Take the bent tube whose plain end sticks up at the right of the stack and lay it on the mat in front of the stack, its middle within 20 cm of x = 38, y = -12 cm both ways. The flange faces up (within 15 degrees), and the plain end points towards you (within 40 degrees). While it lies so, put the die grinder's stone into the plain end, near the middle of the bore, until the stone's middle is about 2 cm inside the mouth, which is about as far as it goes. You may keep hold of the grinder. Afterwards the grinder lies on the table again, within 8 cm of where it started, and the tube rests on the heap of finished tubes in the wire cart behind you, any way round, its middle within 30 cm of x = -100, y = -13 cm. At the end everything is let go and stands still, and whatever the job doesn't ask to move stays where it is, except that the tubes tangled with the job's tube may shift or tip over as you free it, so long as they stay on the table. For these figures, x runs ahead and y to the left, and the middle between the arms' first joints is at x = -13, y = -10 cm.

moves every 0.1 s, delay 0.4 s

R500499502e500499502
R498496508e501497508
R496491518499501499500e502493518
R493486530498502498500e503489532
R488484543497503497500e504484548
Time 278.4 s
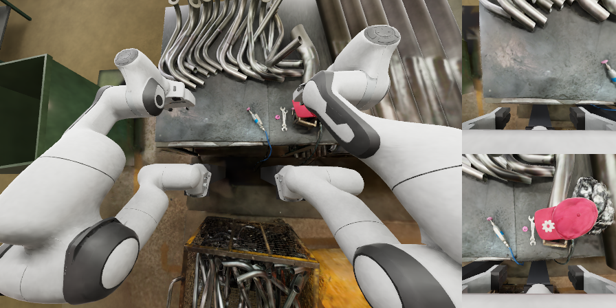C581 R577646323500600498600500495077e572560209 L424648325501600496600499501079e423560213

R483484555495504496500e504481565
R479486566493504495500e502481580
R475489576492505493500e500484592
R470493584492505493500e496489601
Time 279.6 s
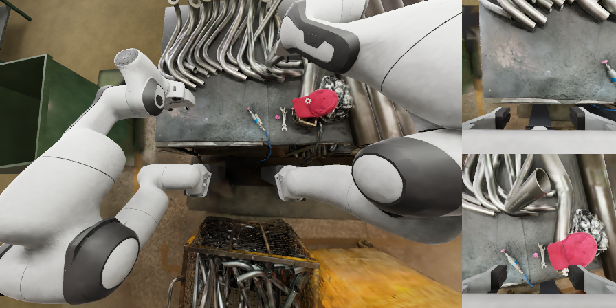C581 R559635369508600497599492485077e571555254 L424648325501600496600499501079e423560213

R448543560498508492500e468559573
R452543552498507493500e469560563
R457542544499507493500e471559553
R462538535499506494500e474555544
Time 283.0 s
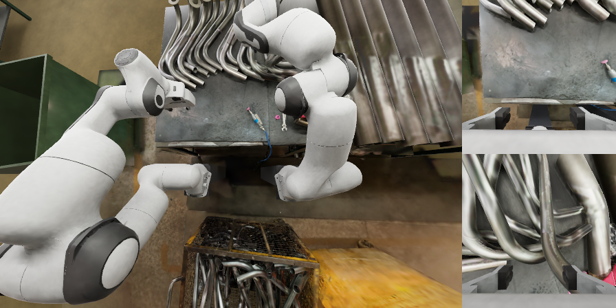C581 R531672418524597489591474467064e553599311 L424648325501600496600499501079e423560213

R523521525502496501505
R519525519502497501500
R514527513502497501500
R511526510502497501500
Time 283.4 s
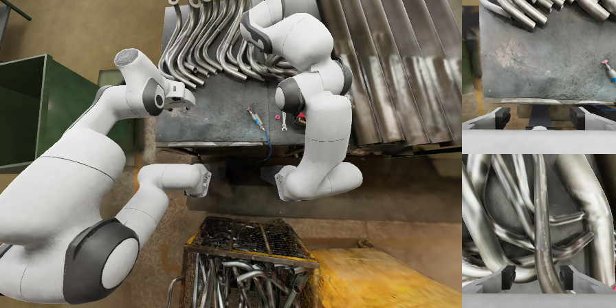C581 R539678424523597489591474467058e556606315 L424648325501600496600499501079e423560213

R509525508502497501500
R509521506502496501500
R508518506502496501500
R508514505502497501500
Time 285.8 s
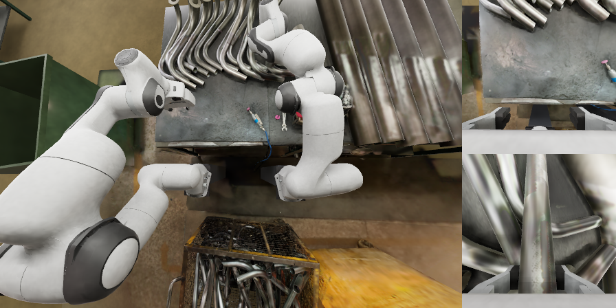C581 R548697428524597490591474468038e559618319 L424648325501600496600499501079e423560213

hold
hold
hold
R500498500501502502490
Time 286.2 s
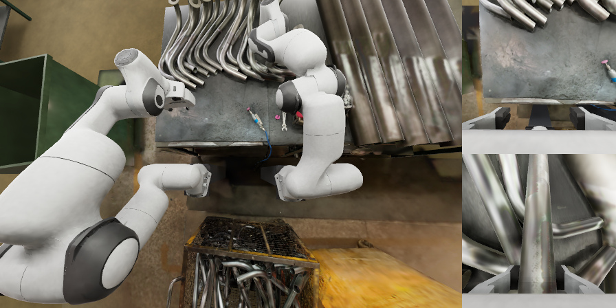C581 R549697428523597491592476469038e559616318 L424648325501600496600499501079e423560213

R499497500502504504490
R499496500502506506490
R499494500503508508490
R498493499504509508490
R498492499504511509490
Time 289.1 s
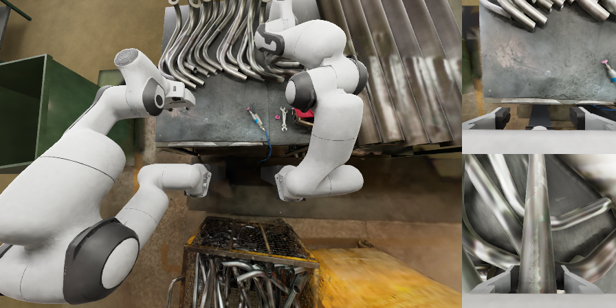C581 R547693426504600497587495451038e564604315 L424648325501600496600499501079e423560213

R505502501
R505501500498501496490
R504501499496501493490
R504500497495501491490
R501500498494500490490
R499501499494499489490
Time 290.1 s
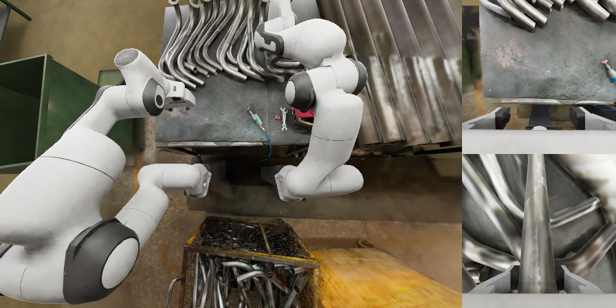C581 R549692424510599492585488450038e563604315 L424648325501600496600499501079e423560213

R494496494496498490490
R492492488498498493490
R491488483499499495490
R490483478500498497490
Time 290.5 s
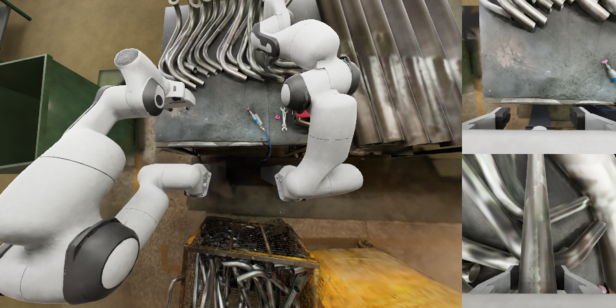C581 R548691421518597486584477451038e560605315 L424648325501600496600499501079e423560213

R490479474501498498490
R487471473503498500490
R484465473506500502490
R479451478511502507490
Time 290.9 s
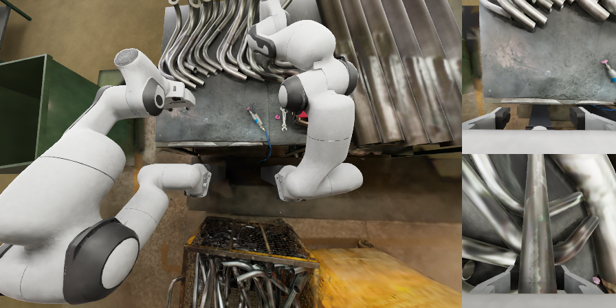C581 R547691417522596482581472449038e558604314 L424648325501600496600499501079e423560213

R475438483516504512490
R469426488521506515490
R466419489523507515490
R460421481522509513490
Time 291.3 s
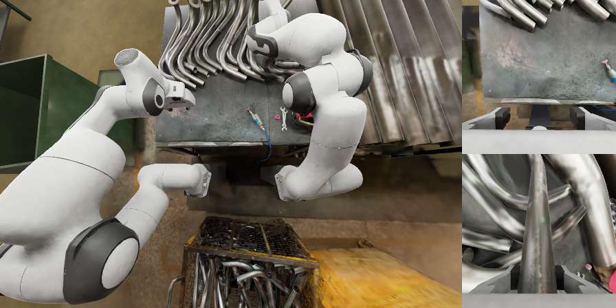C581 R545684409522596481578471445038e559593308 L424648325501600496600499501079e423560213

R455426475522510510490
R448436468520513507490
R442442465520514506490
R443454468517513504490
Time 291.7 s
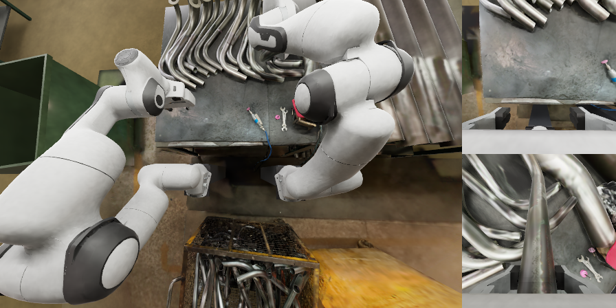C581 R539667403510599494571489430038e561577296 L424648325501600496600499501079e423560213

R447464473515510503490
R452471479514509501490
R465477493513504500490
R464482495512505500490
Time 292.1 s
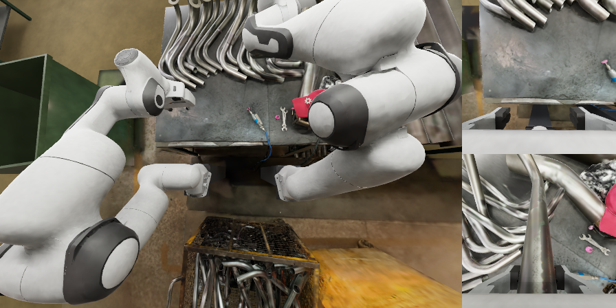C581 R527651392504600508553504416038e561565280 L424648325501600496600499501079e423560213

R460484495511505500490
R453485491511507500490
R457484494510504500490
R455488492510504500490
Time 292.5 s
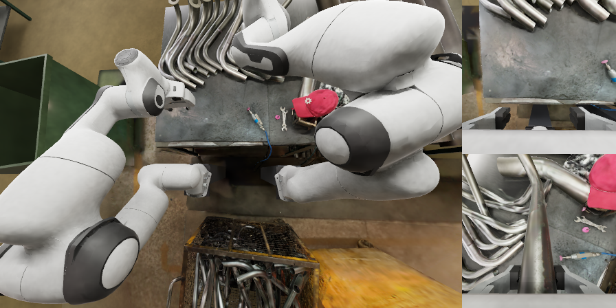C581 R516647381505599513539510409039e560561271 L424648325501600496600499501079e423560213

R455493491510505500490
R454497489510507500490
R461496494508503501490
R463504497508505501490e453507479
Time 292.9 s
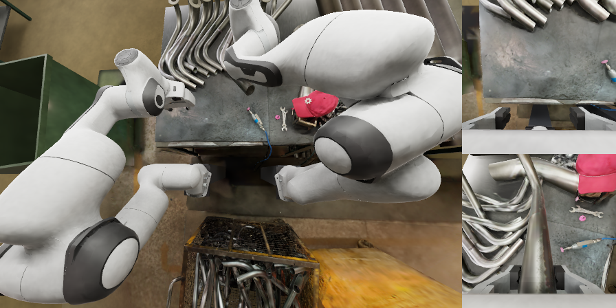C581 R507648375509598516526513404039e559560268 L424648325501600496600499501079e423560213

R463514498508508502490e435514471
R459524498509511502490e423521469
R460521502510509501490e425523471
R459525507512508500490e422528473
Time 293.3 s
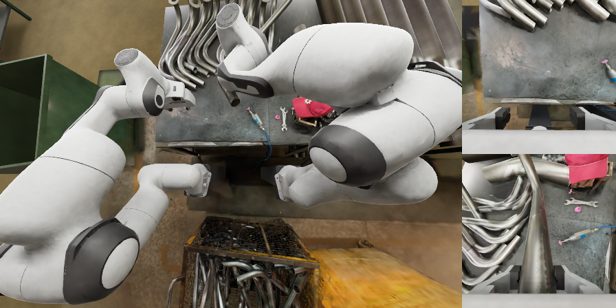C581 R500651369512598518519516403039e555560266 L424648325501600496600499501079e423560213

R459526512514507499490e424532476
R461526518514505499490
R468516523513502498490
R473517527512502499490e448535492
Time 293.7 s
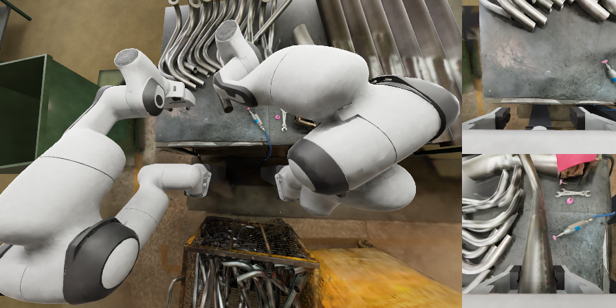C581 R497661364511598514507513401039e545562262 L424648325501600496600499501079e423560213

R474518529511502500490e451537495
R472522529511501501490
R471514529511497499490
R473523529510495501490
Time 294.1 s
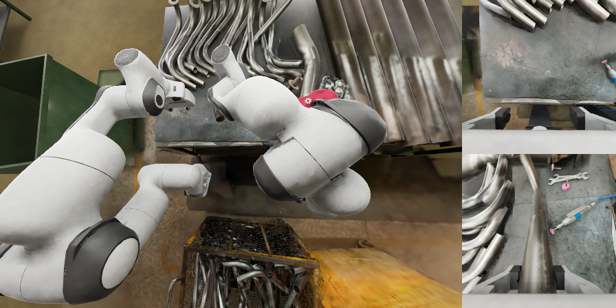C581 R493674361513598516498516401039e530568258 L424648325501600496600499501079e423560213

R475531531509495503490e459543505
R478537532508494504490e459546508
R480543533507491504490
R482547533507488504490
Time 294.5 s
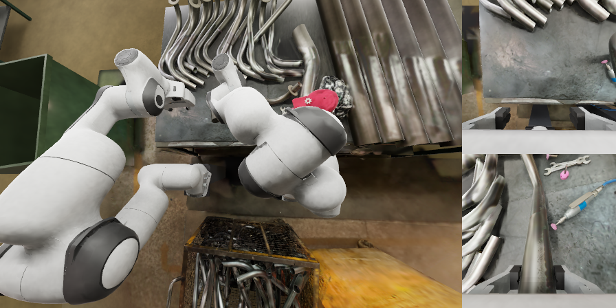C581 R491682363513597518490519402038e521575258 L424648325501600496600499501079e423560213

R483543532508487504490
R484536532507485503490e481537523
R483528530507484503490e484533520
R482521529507483502490
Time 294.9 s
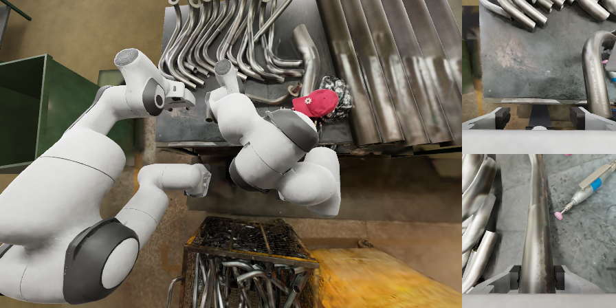C581 R488691367507598521485521404039e515582261 L424648325501600496600499501079e423560213

R483513527508484500490
R484510527509483499490
R485508527509483499490
R484507527509483499490
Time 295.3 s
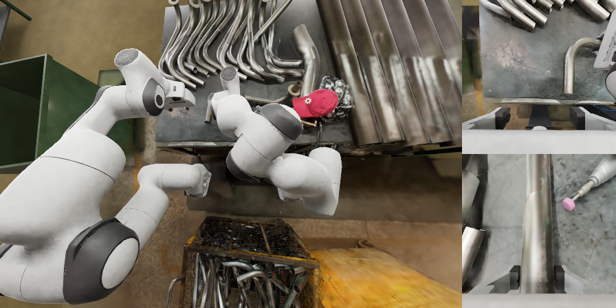C581 R487704370501598520485520403038e512589268 L424648325501600496600499501079e423560213

R484506527509483499490
R484506527509483499490
R484506527509483500490
R484506527509483500490
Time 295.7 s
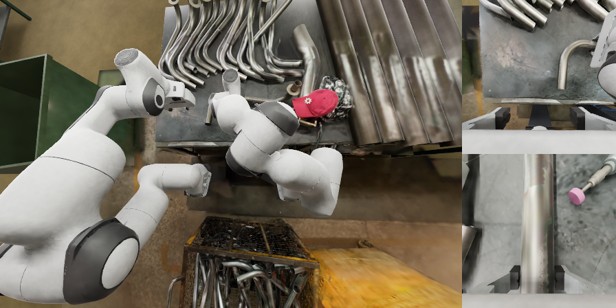C581 R487708371498598520486520403038e511591271 L424648325501600496600499501079e423560213

R484503527510484499490
R484500526510484498490
R484498524510485498490
R483497523509485498490
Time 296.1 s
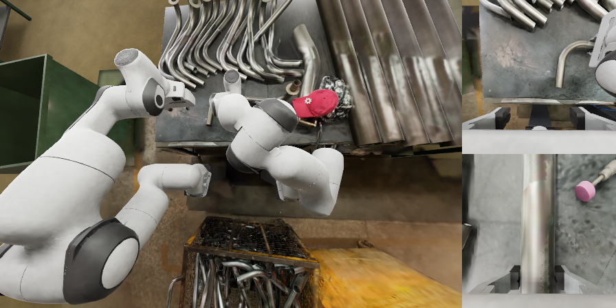C581 R487711372496598520488519403038e512593273 L424648325501600496600499501079e423560213

R483496522509485498490
R483496522509485498490
R483497520508486498490
R485497516506488498490
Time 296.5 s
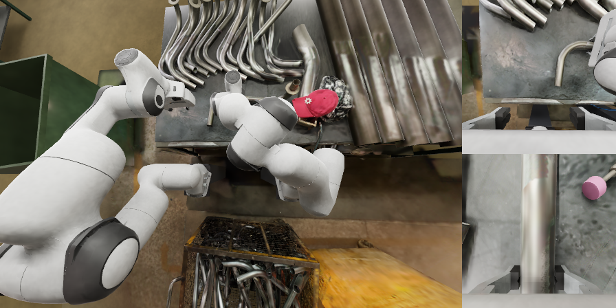C581 R487712373496598520489520403038e512594275 L424648325501600496600499501079e423560213

R488496511504490498490
R493495506503492499490
R497495502501495499490
R501495499
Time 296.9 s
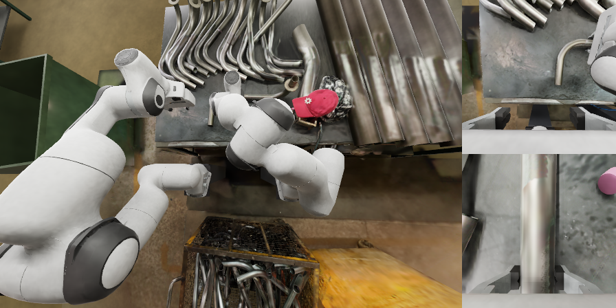C581 R485713377495597525494525403038e511596275 L424648325501600496600499501079e423560213

R502497497
R503498496
R502498495
R502498495
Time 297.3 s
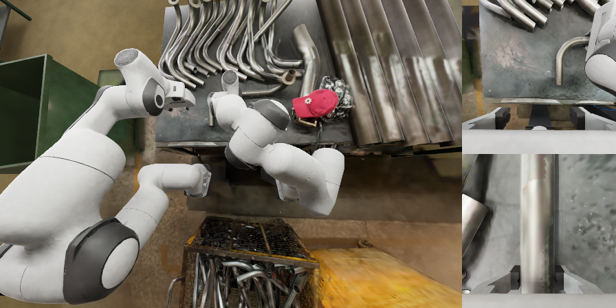C581 R482712380494596528502528404037e509598276 L424648325501600496600499501079e423560213

R502498495
R502499495
R502499495
R502499495
R502499496
R502499496
R502500497
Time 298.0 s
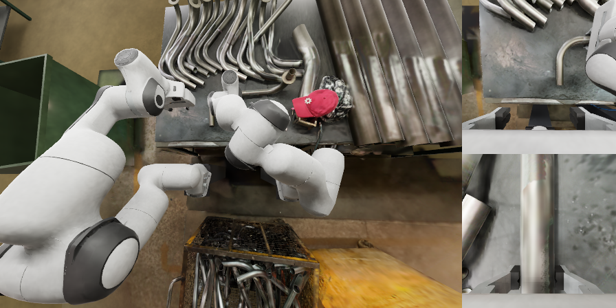C581 R482712380494596528503528404037e509598275 L424648325501600496600499501079e423560213

R502500497
R502501498
R501501498
R500502499
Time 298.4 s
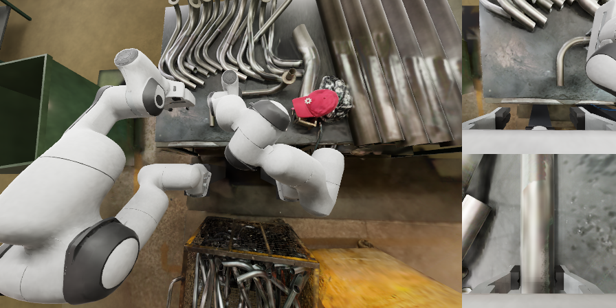C581 R483711380495596528503528404037e509598275 L424648325501600496600499501079e423560213

R500502499
R500503500
R500507500
R500511500
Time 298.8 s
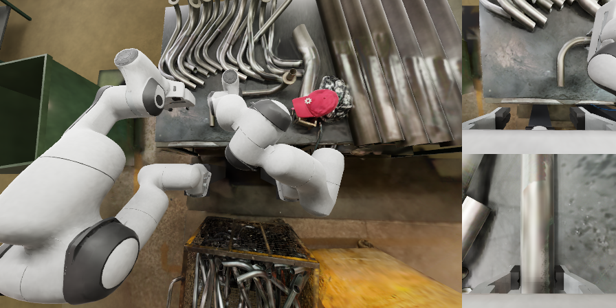C581 R483711379494596527503528404037e510597275 L424648325501600496600499501079e423560213

R500511500500501500514
R500510500500501500509
R501499497500501500513
R501487494
R503471490498498499506
R504459486496495497506
R506448485492490495511
R508442486489486493508
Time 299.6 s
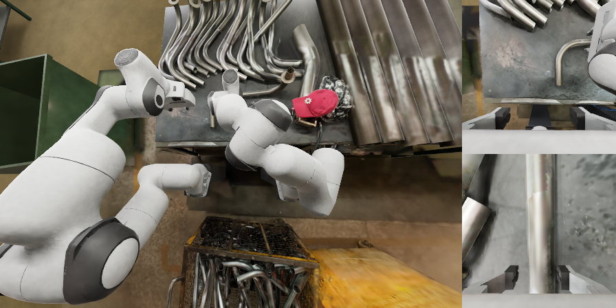C581 R483710379494596527502528404049e510596274 L424648325501600496600499501079e423560213

R506460490491489495505
R503481494495493497500
R500500497499495498500
R499512499501496496500
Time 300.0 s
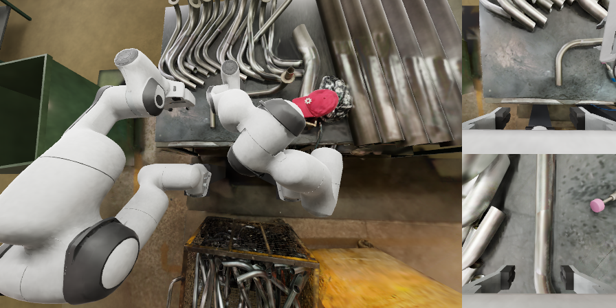C581 R485696377495597522509523403060e514587270 L424648325501600496600499501079e423560213

R497515501502496496500
R495513503502497497500
R495511505502497497500
R496509506502498498500
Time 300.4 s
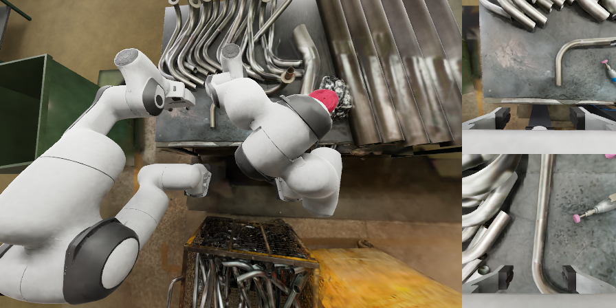C581 R487685374495599515514516402062e520579267 L424648325501600496600499501079e423560213

R496505508
R496501507
R497499506
R498498504
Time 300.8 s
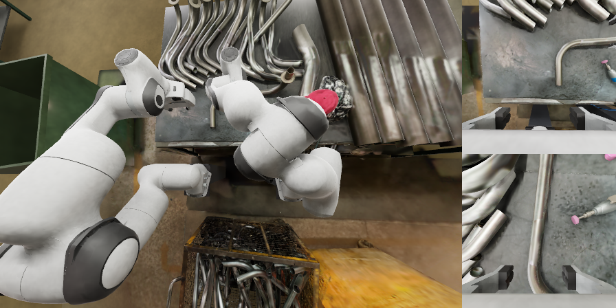C581 R487688373497599514517515403062e519580267 L424648325501600496600499501079e423560213

R500498502
hold
hold
hold
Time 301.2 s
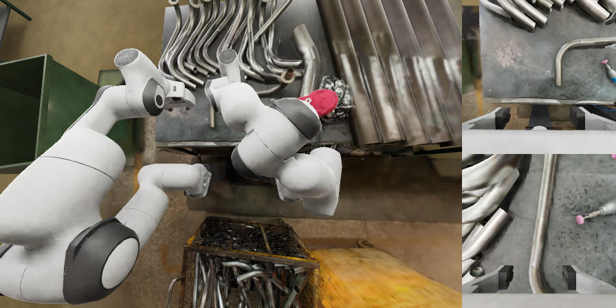C581 R486689374498599516518516403062e517582268 L424648325501600496600499501079e423560213

R499500498
R499499498
R499499498
R500498498
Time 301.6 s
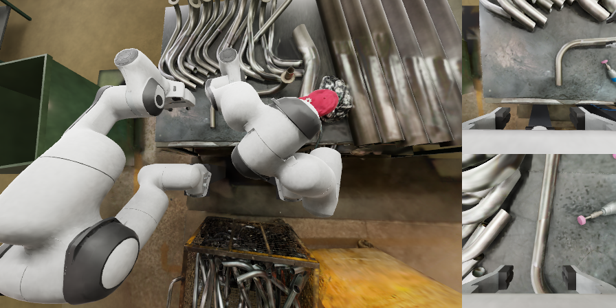C581 R486688375498599517518517403062e517582268 L424648325501600496600499501079e423560213

R500498498
R500498498
R504500499500499500500e502497500
R515505499500496498500e506495504
R532511499500490495500e513492509
R551519497500483491500e521487515
R567524491499475488500e530482519
R574525483498467486500e539476520
R574523474498460487500e547472518
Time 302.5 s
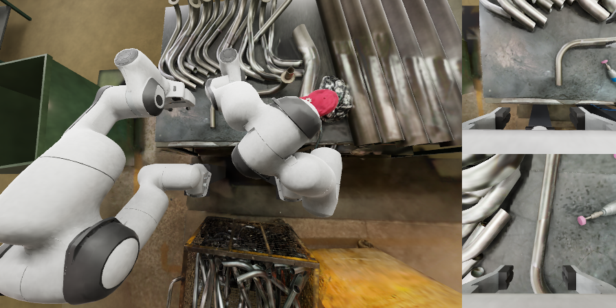C581 R487689375498599516520516403062e518582269 L424648325501600496600499501079e423560213

R568519465497453489500e553469514
R559514456497447491500e557467509
R548509447498443493500e559467503
R537503441499440495500e559467497
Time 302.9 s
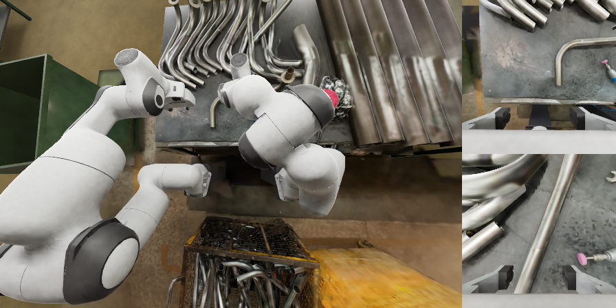C581 R505697375507598516545511411062e525580275 L424648325501600496600499501079e423560213

R526498435500438497500e557468490
R516494431501438499500e553471484
R509490429503440500500e548473480
R505488430504444501500e542476477
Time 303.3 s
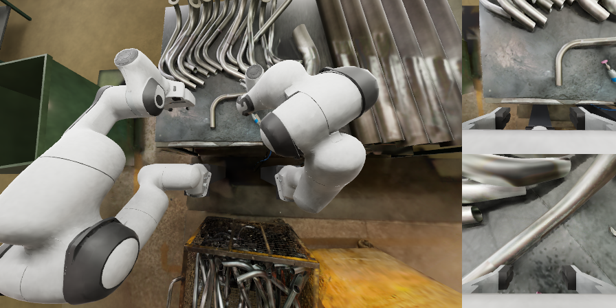C581 R523703366510598518584501446062e539573280 L424648325501600496600499501079e423560213

R502487433504450502500e536480476
R501488439504457502500e529483477
R501490449503466501500e522487479
R502493462502476501500e514491484
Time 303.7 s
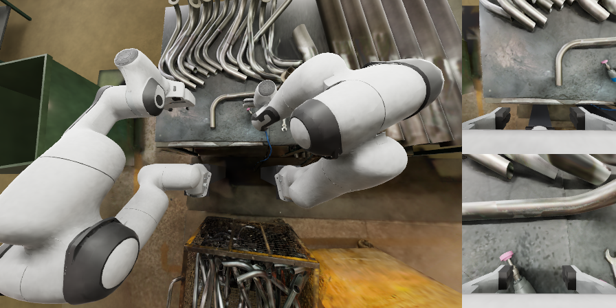C581 R527703349499597523600500506062e553566278 L424648325501600496600499501079e423560213

R502496475501486500500e509494489
R502498484501492500500
R502500489500496500500
R502501490
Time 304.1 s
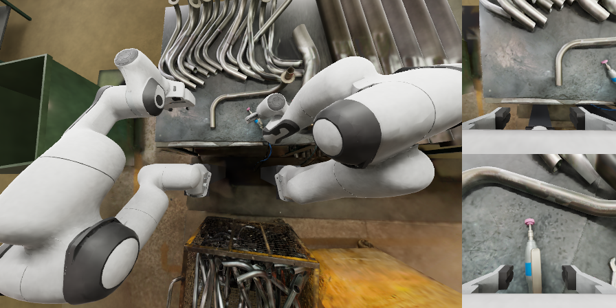C581 R526700336488596524590500544062e561562273 L424648325501600496600499501079e423560213

R502501490
R502501490
R502501491
R501500494
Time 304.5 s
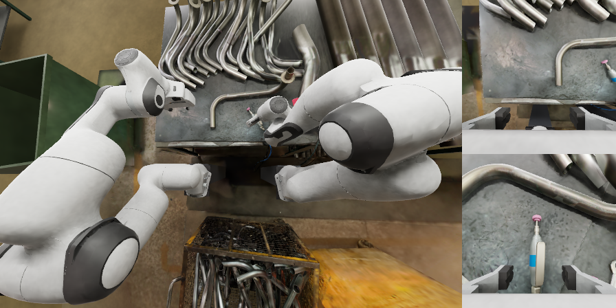C581 R526699332486596524585500553062e562560271 L424648325501600496600499501079e423560213

R501499497
hold
hold
hold
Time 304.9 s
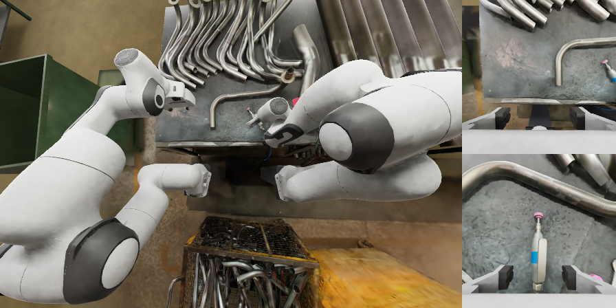C581 R526699330485596523584500554062e563560271 L424648325501600496600499501079e423560213

hold
hold
hold
hold
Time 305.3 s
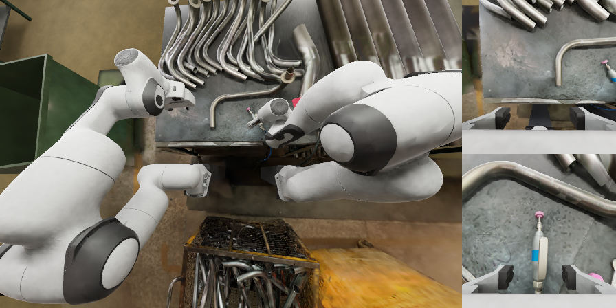C581 R526699329485596523584500555062e563560270 L424648325501600496600499501079e423560213

R497515503
R496527506
R495536507
R494541509499501500491
R494540512500501499491
R494535515
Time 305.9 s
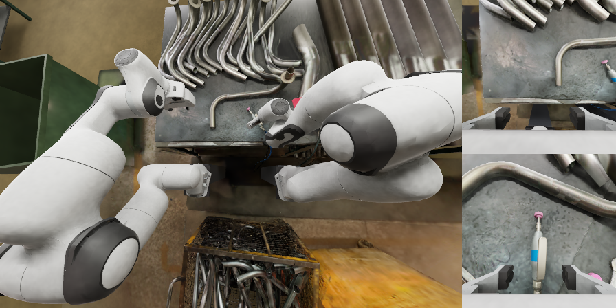C581 R527699330485596523584500555062e562560271 L424648325501600496600499501079e423560213

R495530515501500498505
R495525514
R497520513
R498518513
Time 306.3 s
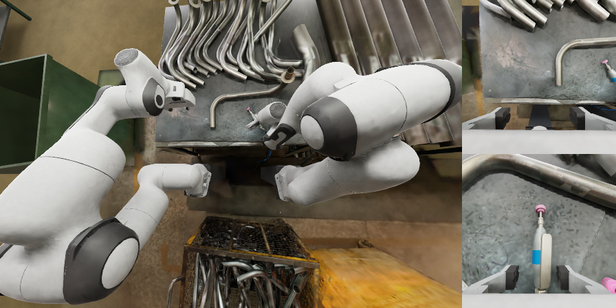C581 R526707329483596523584502554050e556565277 L424648325501600496600499501079e423560213

R498517512
R497518512
R497518511
R498516511501500498482
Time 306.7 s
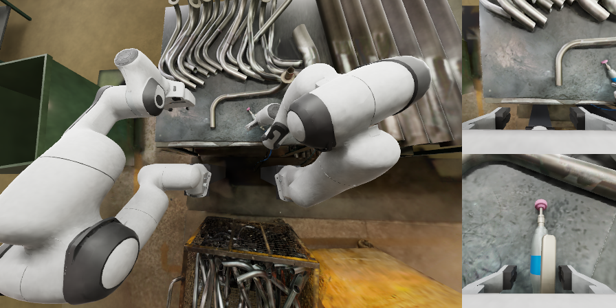C581 R525712330484596522584502554053e551569283 L424648325501600496600499501079e423560213

R498513510501500498482
R499511509501500498495
R498510508
R498510508
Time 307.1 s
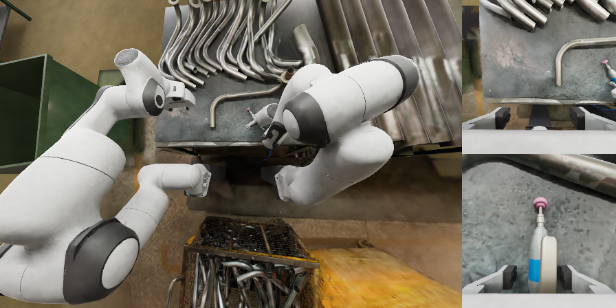C581 R524714331483596522584502554046e550571285 L424648325501600496600499501079e423560213

R498509507
R499507505
R500504503501500499487
R501501502501500500487
